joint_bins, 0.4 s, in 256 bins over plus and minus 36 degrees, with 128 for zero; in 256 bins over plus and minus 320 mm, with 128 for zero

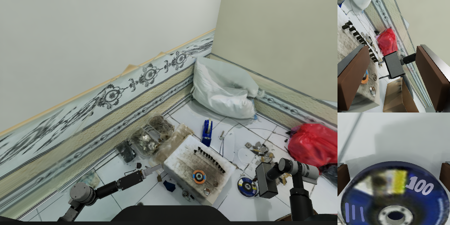R joints 98 -89 -71 -85 -1 93 82, 408 -464 17, 0 0 -100, -98 19 0, 74. L joints -67 -96 118 -109 -73 41 23, 429 51 248, 43 -90 -1, -38 -19 90, 38. Torso joints 72. Base. Camera 134 -1 941, 67 1 -75, 0 -100 -1

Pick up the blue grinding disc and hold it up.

125 117 134 123 119 126 154 253 128 128 128 128 128 128 128 133 128 128 128 128
